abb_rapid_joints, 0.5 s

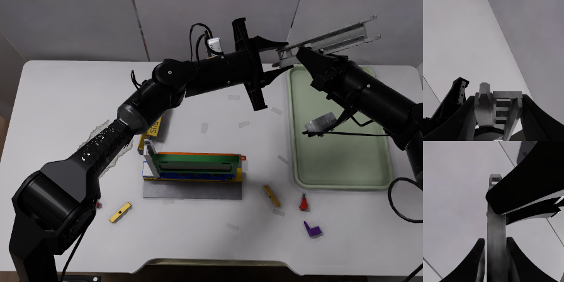R joints -3 84 -64 93 47 112, 416 -166 387, 70 70 -15, -51 64 57, 16. L joints -35 117 -104 -85 33 -62, 426 -130 368, 37 -91 -15, 85 27 44, 36. Camera 32 2 929, 37 0 -93, 2 -100 1
T_ROB_R: MoveAbsJ [-2.6,83.6,-64.3,92.6,47.2,111.5], vmax, fine, tool0;
T_ROB_R: g_MoveTo 15.9;
T_ROB_L: MoveAbsJ [-34.8,116.7,-104.2,-85.3,32.6,-62.1], vmax, fine, tool0;
T_ROB_L: g_MoveTo 36.0;

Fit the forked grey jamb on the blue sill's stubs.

T_ROB_R: MoveAbsJ [-2.8,83.7,-64.6,92.3,47.5,112.5], vmax, fine, tool0;
T_ROB_R: g_MoveTo 28.3;
T_ROB_L: MoveAbsJ [-34.7,116.7,-104.1,-85.3,32.7,-61.9], vmax, fine, tool0;
T_ROB_L: g_MoveTo 0.0;
